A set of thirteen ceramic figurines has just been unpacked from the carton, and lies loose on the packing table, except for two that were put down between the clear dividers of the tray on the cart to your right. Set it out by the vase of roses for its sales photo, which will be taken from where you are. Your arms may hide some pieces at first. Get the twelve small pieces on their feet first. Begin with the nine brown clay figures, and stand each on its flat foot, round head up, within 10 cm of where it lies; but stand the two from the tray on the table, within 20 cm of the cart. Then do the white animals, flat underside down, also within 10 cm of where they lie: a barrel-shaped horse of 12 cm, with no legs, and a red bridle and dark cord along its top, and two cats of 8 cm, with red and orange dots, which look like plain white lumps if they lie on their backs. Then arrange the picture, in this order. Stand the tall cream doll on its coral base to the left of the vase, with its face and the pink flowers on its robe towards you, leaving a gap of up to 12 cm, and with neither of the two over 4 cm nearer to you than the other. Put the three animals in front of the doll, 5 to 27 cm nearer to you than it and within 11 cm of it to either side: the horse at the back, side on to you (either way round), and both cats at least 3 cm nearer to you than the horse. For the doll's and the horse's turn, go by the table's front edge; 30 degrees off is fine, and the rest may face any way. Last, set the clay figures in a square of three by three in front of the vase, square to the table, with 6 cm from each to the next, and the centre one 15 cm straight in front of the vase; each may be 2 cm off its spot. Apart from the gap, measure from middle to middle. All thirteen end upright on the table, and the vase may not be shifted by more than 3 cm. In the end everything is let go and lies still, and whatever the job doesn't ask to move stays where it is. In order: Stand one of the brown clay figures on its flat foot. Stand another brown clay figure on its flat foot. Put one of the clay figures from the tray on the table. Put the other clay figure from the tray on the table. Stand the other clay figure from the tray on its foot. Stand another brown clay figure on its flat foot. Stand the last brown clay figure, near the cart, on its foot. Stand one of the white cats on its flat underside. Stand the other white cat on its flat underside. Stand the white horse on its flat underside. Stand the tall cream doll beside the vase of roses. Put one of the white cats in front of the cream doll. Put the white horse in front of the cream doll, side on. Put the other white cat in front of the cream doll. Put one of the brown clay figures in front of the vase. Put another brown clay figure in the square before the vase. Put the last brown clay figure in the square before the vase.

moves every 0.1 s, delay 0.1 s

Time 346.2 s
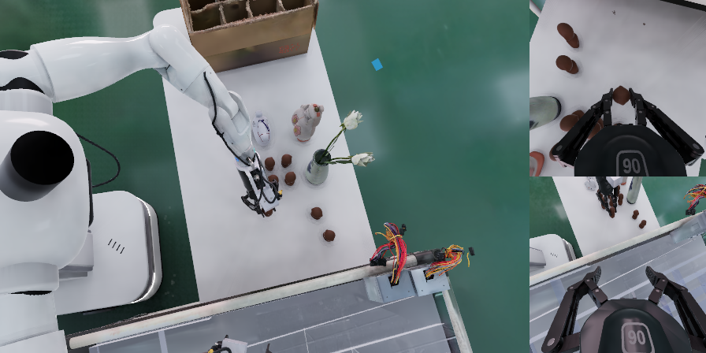C576 R493749217520586548598487483095e424668163 L502817304524586456413500451036e441701380

L489502516
L493506511
L496509507
L497509504
L500506503
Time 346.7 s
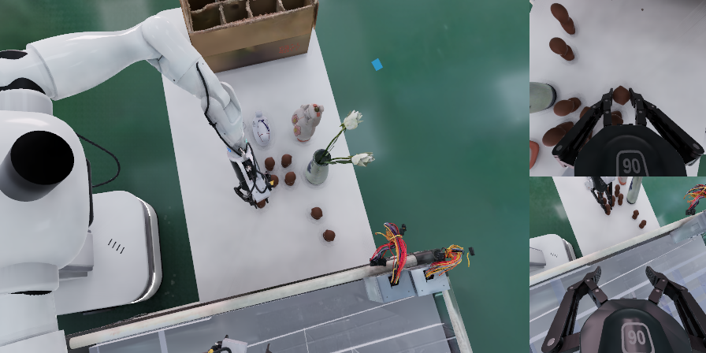C576 R493749217520586548598487483095e424668163 L498820310524587456412500452036e436702385

L501504502
L501502502
L502503501
L503505500
L502505499
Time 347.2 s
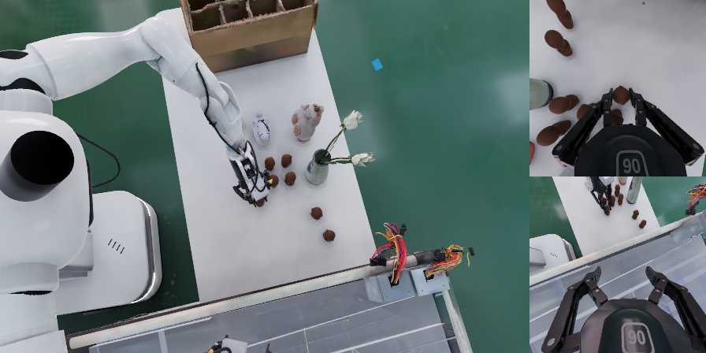C576 R493749217520586548598487483095e424668163 L497823311524587457413500451036e435703385

L502502497
L502500497
L501500498
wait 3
L501500499500500499521
L501500500500500499521
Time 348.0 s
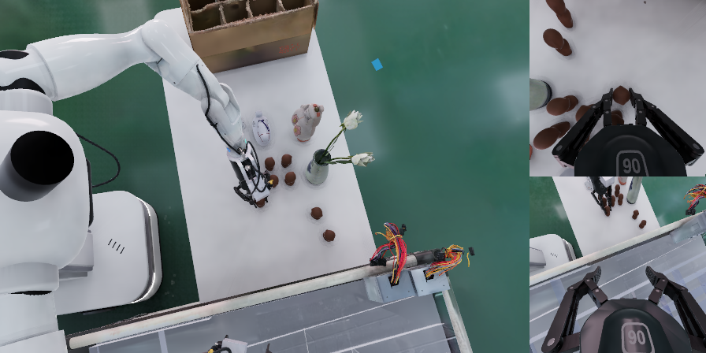C576 R493749217520586548598487483095e424668163 L498824310525586456413500451036e435704384

L499500500500500500519
L500500501500500500506
hold
hold
hold
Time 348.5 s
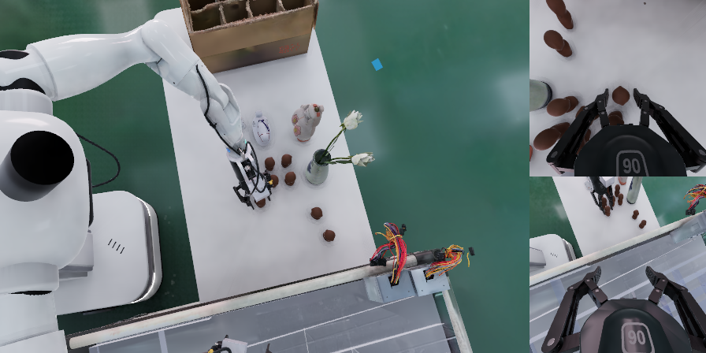C576 R493749217520586548598487483095e424668163 L498824310525586456413501451056e435703386

L497489506
L494478511
L503468506498497498500
L512463498496494497500
L523472492496494494500
L531484491497495492500
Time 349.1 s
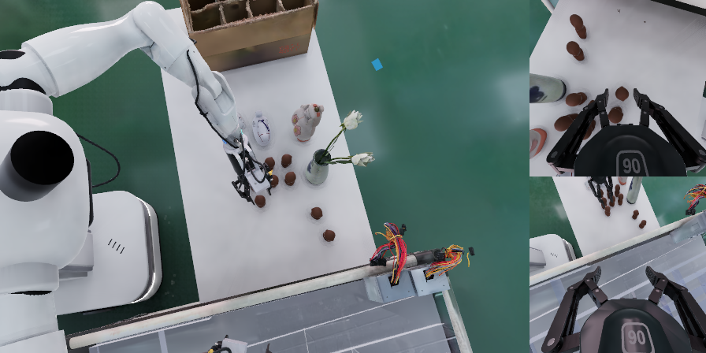C576 R493749217520586548598487483095e424668163 L501810311532583455417501444056e433698391

L532494491497495492500
L533498491497495493500
L534502493498495493500
L535503492499495493500
L533505493499495494500
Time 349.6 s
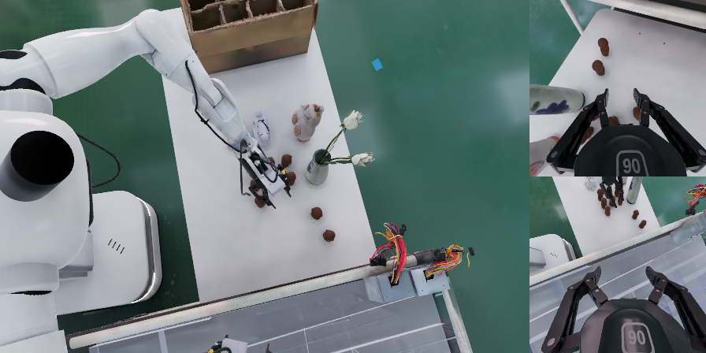C576 R493749217520586548598487483095e424668163 L518810309546577456424509436056e433703387

L532504493499495494500
L520502495499497496500e499514489
L517502495499498496500
L519504497499496497500
L518503496500497497500
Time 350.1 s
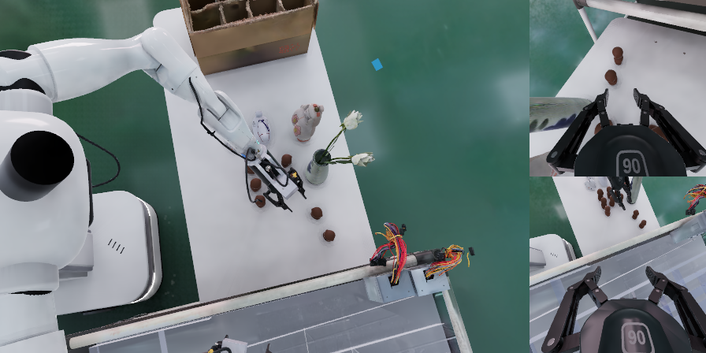C576 R493749217520586548598487483095e424668163 L530812308555573459429514431056e434709381

L514501495500498497500
L512501497499498497500
L509501497
L509500497500499498500
L508500497
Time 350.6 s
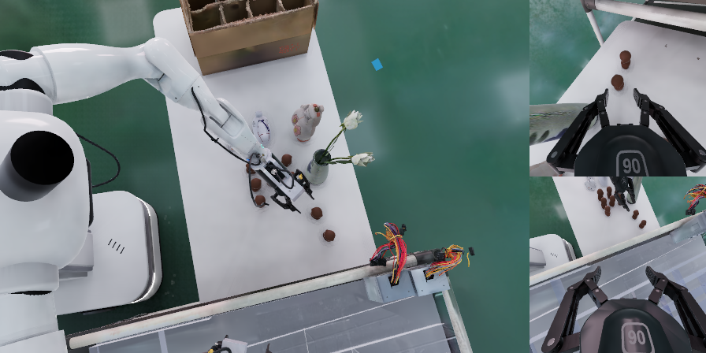C576 R493749217520586548598487483095e424668163 L535813307559570460432516428056e434712377

L508501497500499498500
L508501498
L505501497
L503499498
L501499498e498504498
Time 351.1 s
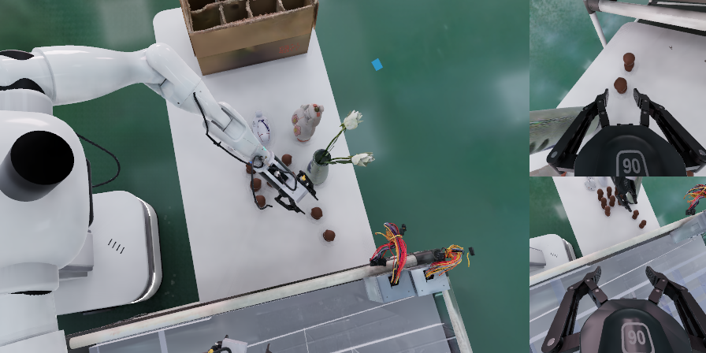C576 R493749217520586548598487483095e424668163 L538814307560570461433518428056e435714375

L501499497e497504498
L500500497
hold
hold
hold
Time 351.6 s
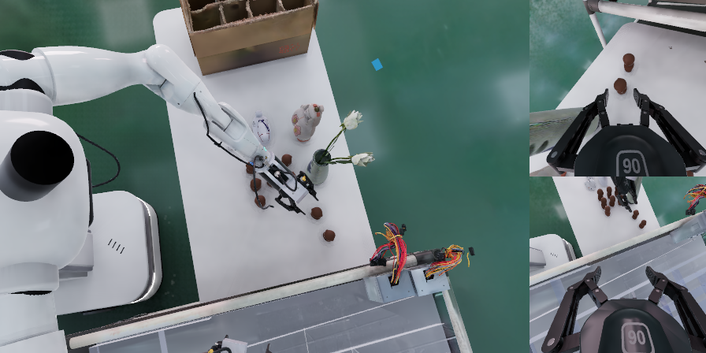C576 R493749217520586548598487483095e424668163 L538814306560570461433517428056e434714374

hold
hold
hold
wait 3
L505504498
L510508495
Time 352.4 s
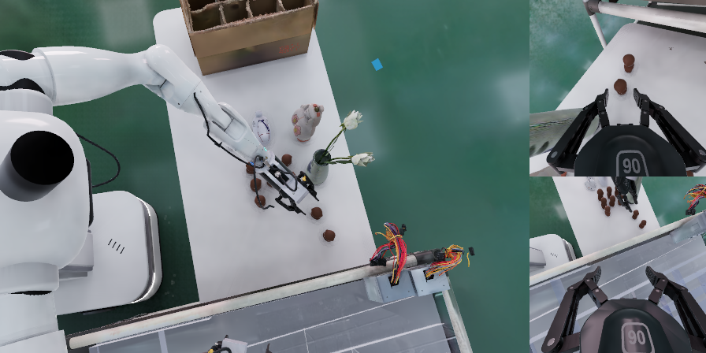C576 R493749217520586548598487483095e424668163 L539815306560570461433518428056e435715372

L512509492
L510508492
L508508494
L507506495
L505505495
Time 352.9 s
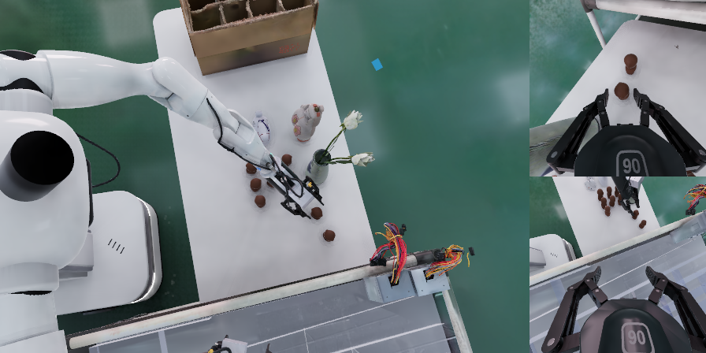C576 R493749217520586548598487483095e424668163 L544819303560569461433519429056e439716365

L504505496
L504505497
L504505497
L504504496
L502502497
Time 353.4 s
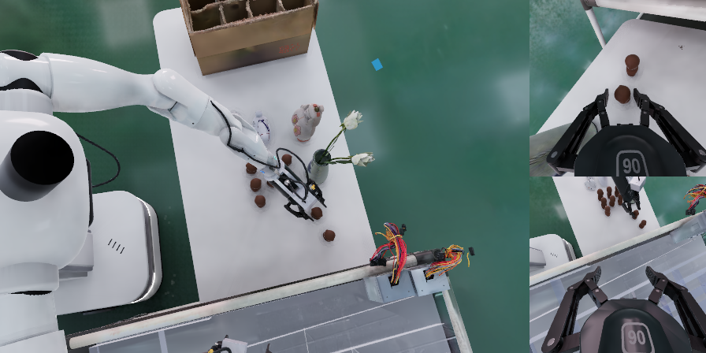C576 R493749217520586548598487483095e424668163 L546821302560569461433518428056e439718359

hold
hold
hold
L500500500500499500460
L500500500500499500460
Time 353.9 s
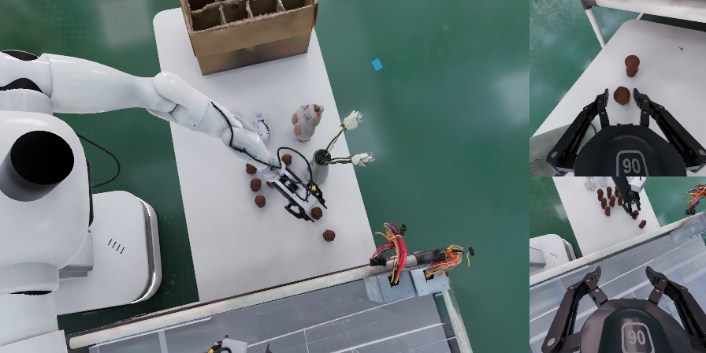C576 R493749217520586548598487483095e424668163 L546822301560570461434516427045e439718358

L501500501501501499460
L501499502500500499465
L500500500499499500465
L500500499500500500465
L500496500
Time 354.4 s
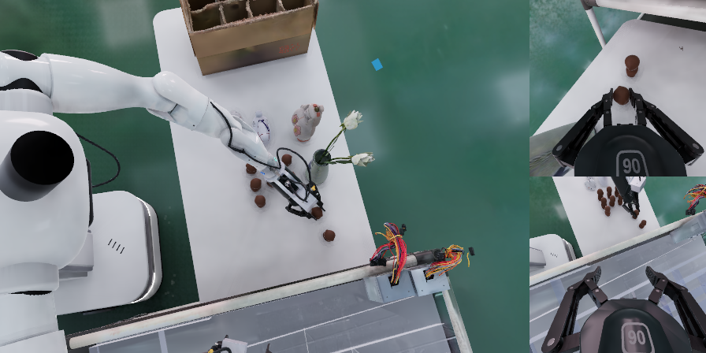C576 R493749217520586548598487483095e424668163 L546822301561569461434517427035e439718359

L500492499
L502486501
L502483502
L502488502
L501496502
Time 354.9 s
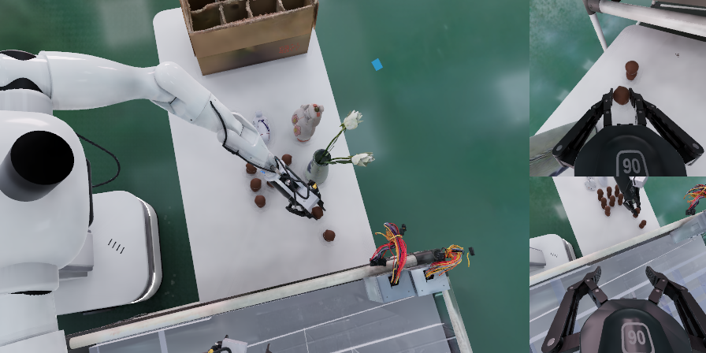C576 R493749217520586548598487483095e424668163 L546816301561569461434517427035e441714363

hold
hold
hold
L495498503501502502490
L490496507502505505490
L484495514501507504490
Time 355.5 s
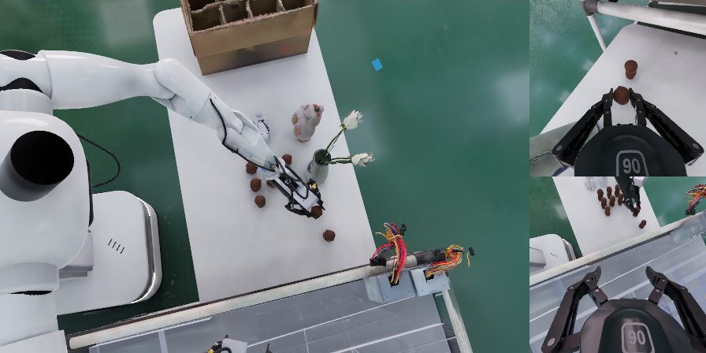C576 R493749217520586548598487483095e424668163 L543816302557572460430517431035e440713367

L479494517498507503490
L475498521498506501490
L477499520497505500490
L479502519498505499490
L483503517498503499490
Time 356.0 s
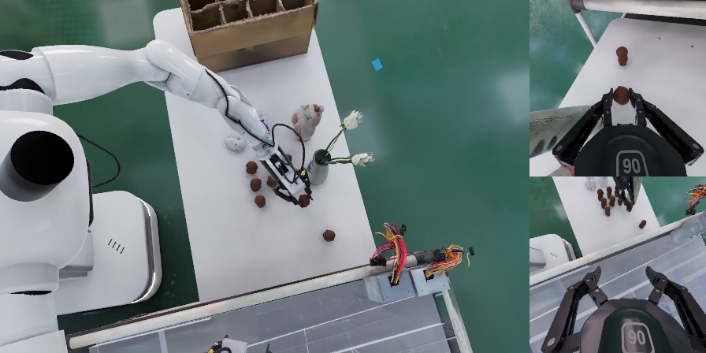C576 R493749217520586548598487483095e424668163 L533815312551571452421516440035e434713376

L486503514499503498490
L491506508
L495508504
L496509502499500500490
L497506501
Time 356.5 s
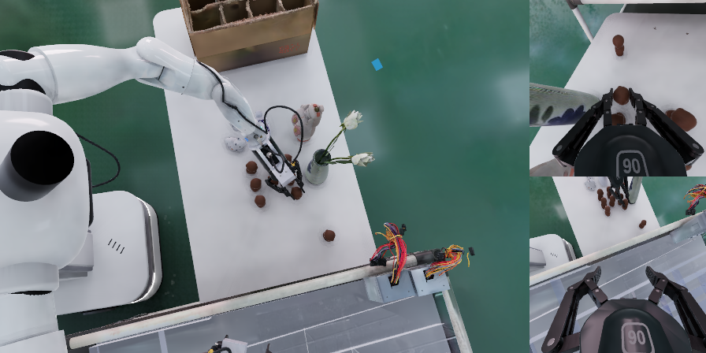C576 R493749217520586548598487483095e424668163 L528818317551570450420518443035e429717379

L497506501
L499504500499501500490
L499504498
L500505498
L500505497
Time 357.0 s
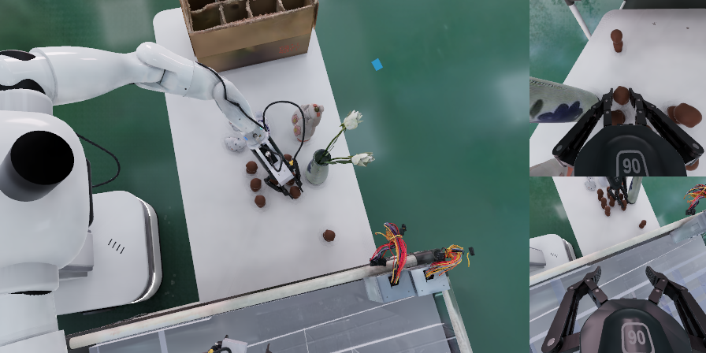C576 R493749217520586548598487483095e424668163 L528821317551570450419518444035e429718376

L500503498
L499500498
L498500498
L499501499
hold
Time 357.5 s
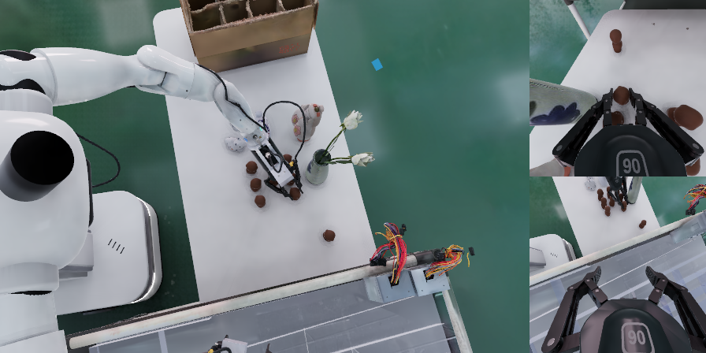C576 R493749217520586548598487483095e424668163 L528822317551570449419518444035e429719375

hold
hold
hold
R506503505500501501462 L499500500500500500535
R511505510500503502462 L499500500500500500535
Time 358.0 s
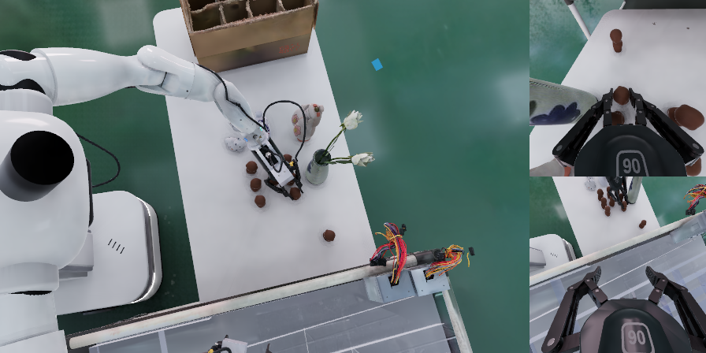C576 R493749217520586547598487482085e426668163 L528822317551570449419517443037e428718377

R518507518500505503472 L493491507500500500532
R521509523499505503491 L487481514500500500513
R519508521499504503500 L485476520501502501500
R516507517499504502500 L485474521501503502500
R515507515499504502500 L488471520501503503500
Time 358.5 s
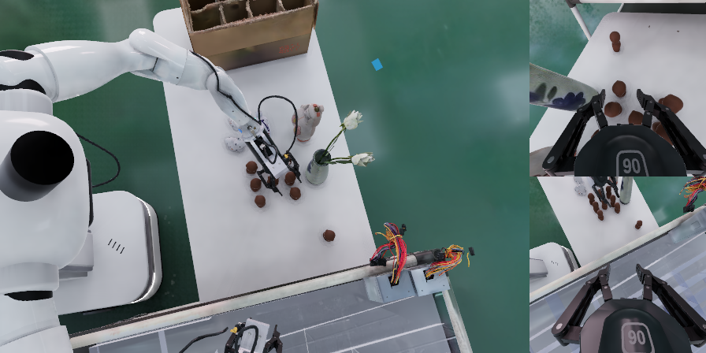C576 R503753226520587545596492472058e433667167 L522813323548570448418515444069e424713386

R509506511 L491481514501503502500
R510506512499503501500 L490483516502503502500
R514508515499505502500 L486480520502503504500
R514507517500504501500 L490478523502503503500
R516509520500505501500 L488481523502503503500
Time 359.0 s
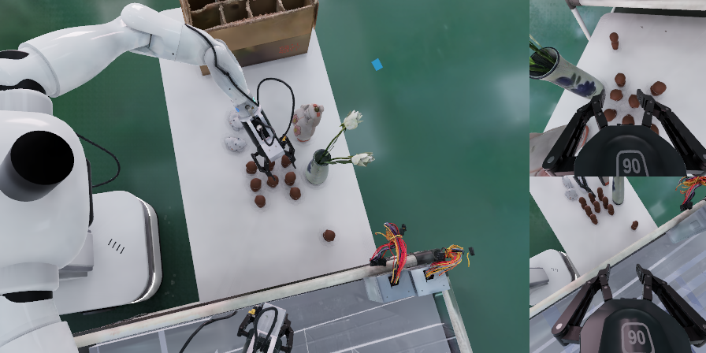C576 R509755233521588543594495465058e441666170 L516803333542575448415512449069e423703395

R518511523499507502500 L485481524502502504500
R520511527499507502500 L485480527503502504500
R520512528500507502500 L484481526503502503500
R518513528500507502500 L484482526502502503500
R517513528499507502500 L483483527502501503500
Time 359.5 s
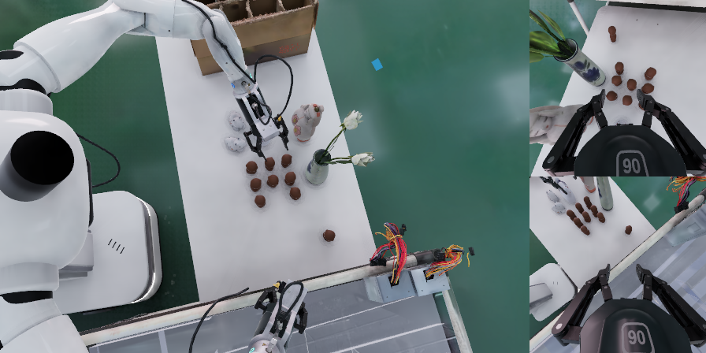C576 R519761245524589540587499451058e450666177 L508794346535579450412509453069e421694401

R517513529499508501500 L484482527502501502500
R517514529499508501500 L483482526502501502500
R515516528499508502500 L483482526502501502500
R515517529499509502500 L483482526
R515519527499509501500 L483483526501500501500
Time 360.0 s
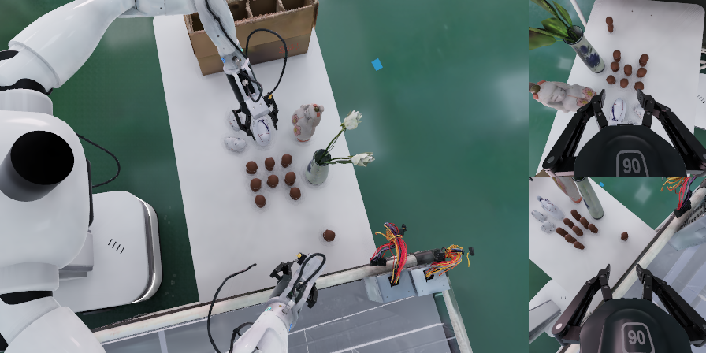C576 R528768259527590534576501435058e461666187 L499785359531582452411508455069e417687406

R514520527500509501500 L483483526502500502500
R512522525500510501500 L484482525
R512523524500510500500 L482484526
R511525524500510500500 L481484527501499500500
R510526524501510500500 L482483526
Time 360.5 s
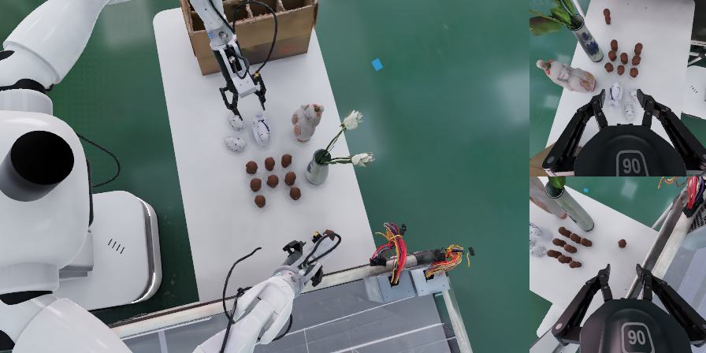C576 R535779270532590528561503421058e469670200 L490778373529584455411507455069e410681411

R511527522501510500500 L481483525
R511528519501510500500 L481483525501499500500
R511530518502510500500 L481483524
R510531516503510500500 L481484524501500499500
R511532512503510500500 L479484524500499498500
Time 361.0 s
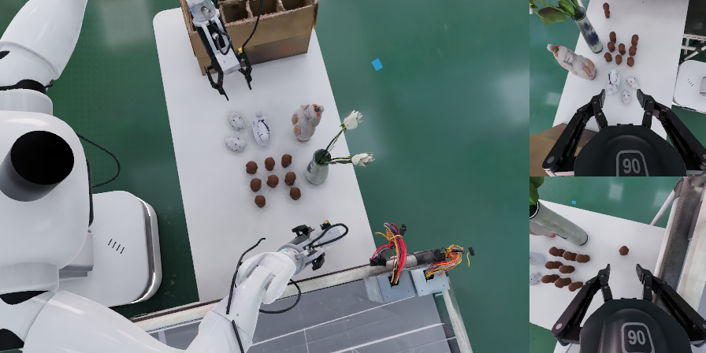C576 R541793279538589525543507410058e473679211 L479771386529585456411508455069e402676414

R511531510503509499500 L481484523
R506519507502505499500 L488490514
R505516505503504500500 L491491511500499499500e488491503
R509516502504506500500 L489490512e486490503
R507518501503506500500 L489491514501498499500
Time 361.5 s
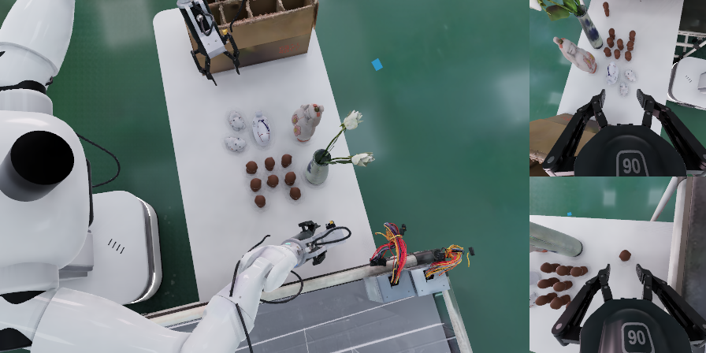C576 R546804281541588524531512406058e473688216 L472765394532584457412510454069e396673415

R504513503502504499500 L491493509
R504510502502503499500 L493494507
R504509501502502500500 L494495506499500499500
R504507500502503500500 L495496506
R503506501502503500500 L496496504
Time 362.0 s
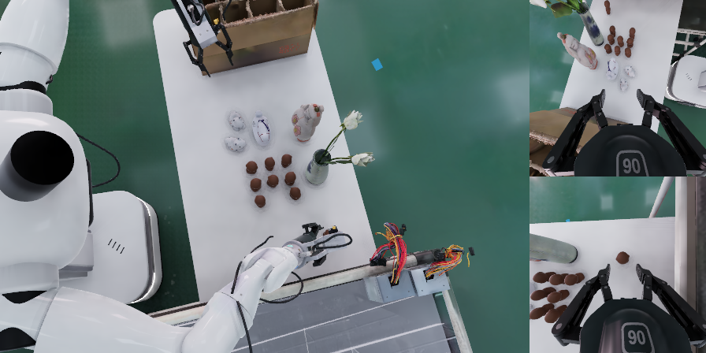C576 R548810281543587525525515404058e472694218 L468763398533584457412511453069e392671416

R503507501 L496495504
R503507500501502499500e496511500 L496495505500500499500e492494501
R502506501e496510499 L497496504e492494501
R500504500 L499498502
L501498501
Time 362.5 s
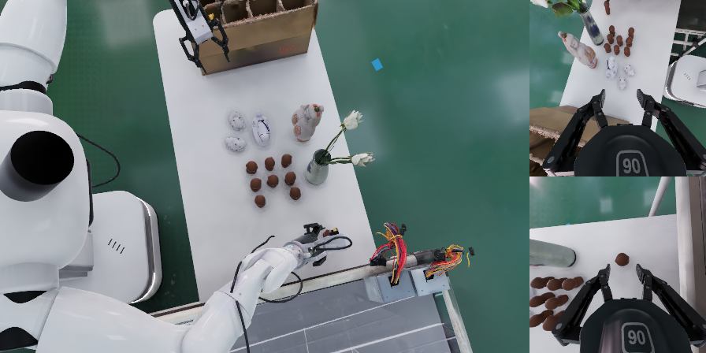C576 R550813281545586525523516404058e471697218 L466761400533584457412511454069e391669416

hold
hold
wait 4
R504506501
R507511503
R507514506
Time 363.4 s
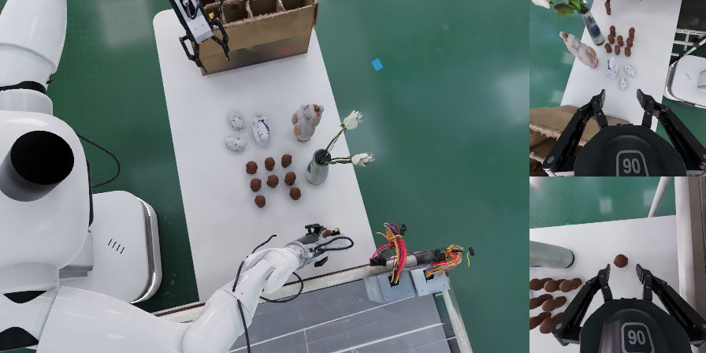C576 R552815281545586524523515404058e471698220 L466761400534584457412511453069e391669416

R506514508
R504512507
R502509506
R502507505
R503506503
